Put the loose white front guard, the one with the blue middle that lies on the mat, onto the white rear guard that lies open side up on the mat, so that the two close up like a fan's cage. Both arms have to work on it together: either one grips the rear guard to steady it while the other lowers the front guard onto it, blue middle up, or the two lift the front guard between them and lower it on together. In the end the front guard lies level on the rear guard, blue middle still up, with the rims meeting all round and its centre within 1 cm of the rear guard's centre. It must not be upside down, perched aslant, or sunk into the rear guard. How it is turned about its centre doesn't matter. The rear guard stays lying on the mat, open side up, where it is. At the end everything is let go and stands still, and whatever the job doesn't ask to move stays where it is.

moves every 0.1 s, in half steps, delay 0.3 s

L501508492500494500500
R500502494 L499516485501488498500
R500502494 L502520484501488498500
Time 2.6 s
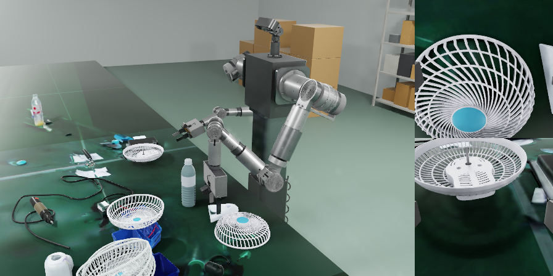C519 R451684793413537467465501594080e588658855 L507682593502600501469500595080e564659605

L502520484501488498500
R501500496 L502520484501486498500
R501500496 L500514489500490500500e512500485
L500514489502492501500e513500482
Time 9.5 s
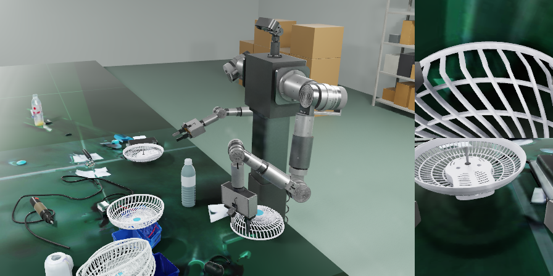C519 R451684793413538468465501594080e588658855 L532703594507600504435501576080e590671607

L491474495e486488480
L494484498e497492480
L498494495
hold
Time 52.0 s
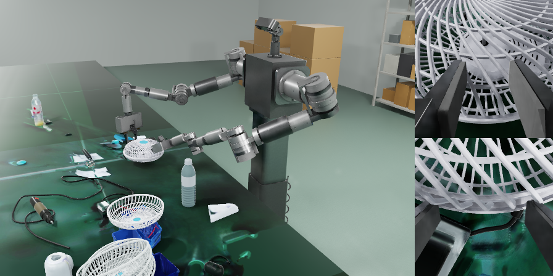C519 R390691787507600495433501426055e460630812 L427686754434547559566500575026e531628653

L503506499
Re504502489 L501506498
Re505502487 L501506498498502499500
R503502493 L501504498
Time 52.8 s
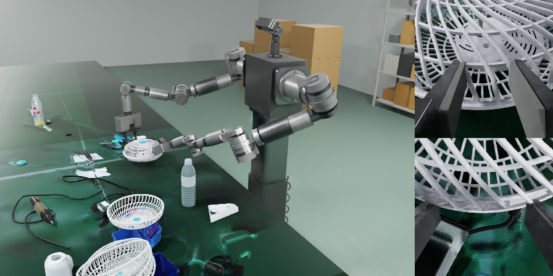C519 R389690787507600495433500426055e460629811 L428688754435548559567501574026e532629653

L503506499
L501504498
L501502498
hold
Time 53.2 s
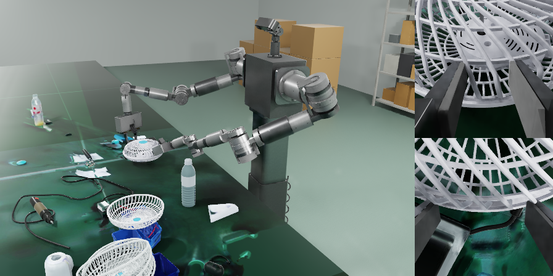C519 R389690787507600495433501426055e460629811 L428689754435548559567500574026e532630653

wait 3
R493500506 L507496492
R487500512 L516490487
R490498509 L511492487
R493488506499500502526 L508488486499500497540
R494484504501500503526 L513484483499500497540
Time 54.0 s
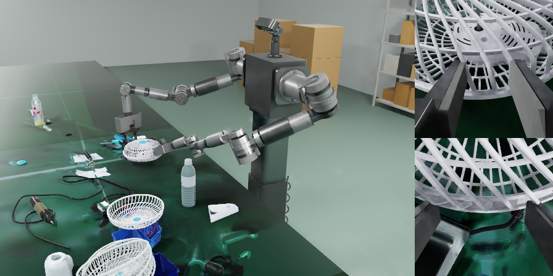C519 R389691788507600495433501426055e460629811 L430689753435548559567500574026e532630651

R493484506503500503507 L513480482499500502534
R493482506 L513482482500500500514
R494486504501500503500 L509490488
R495482502503500503500 L506482489
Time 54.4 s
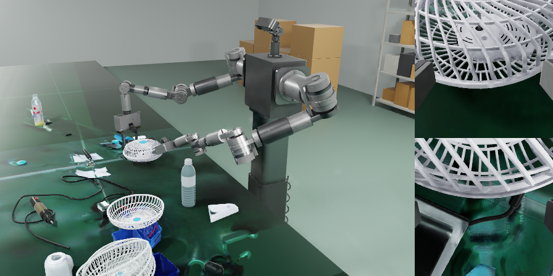C519 R387689789505600495433500425080e459628811 L433686750435548559567500574071e529627644

R497476503 L511478489
R497472503503500503500 L511476487e498492471
R497472503e501498485 L509476486e497494473
R497472501503500503500e502498484 L511478487
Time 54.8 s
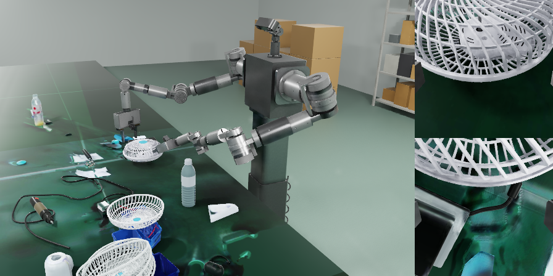C519 R386685790504600497433500425080e459627811 L435683748436549559568500574079e528624638

R498472493 L511476487
R496472500501500503500 L509476486
R497480501 L505484491
R498492499 L501494496
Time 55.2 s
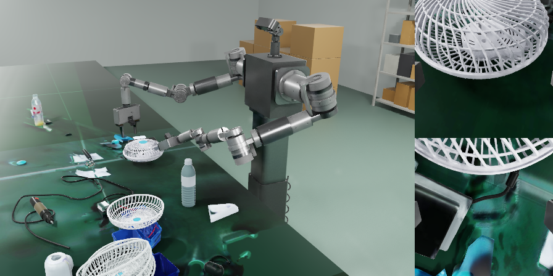C519 R386679791502600499433500425080e459626810 L438679746436549559568500574079e527622633

hold
hold
hold
hold
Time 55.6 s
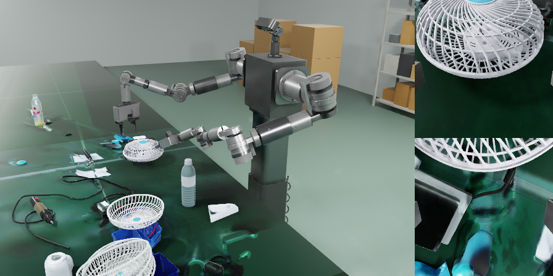C519 R385676791501600500433500425080e458625809 L439676744436549559568500574079e526620630

hold
hold
hold
hold
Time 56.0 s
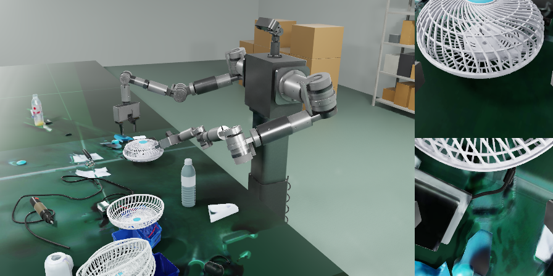C519 R385676791501600500433500425080e458625809 L439676744436549559568500574079e526620630

hold
hold
hold
hold
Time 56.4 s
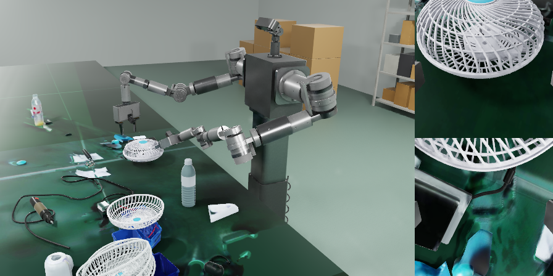C519 R385676791501600500433500425080e458625809 L439676744436549559568500574079e526620630

hold
hold
hold
hold
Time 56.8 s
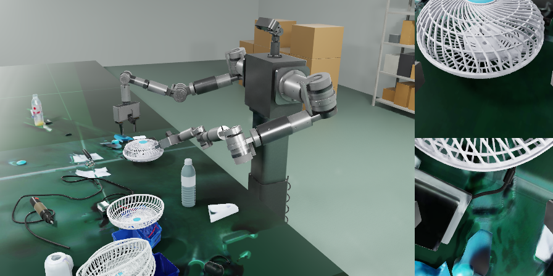C519 R385676791501600500433500425080e458625809 L439676744436549559568500574079e526620630

done
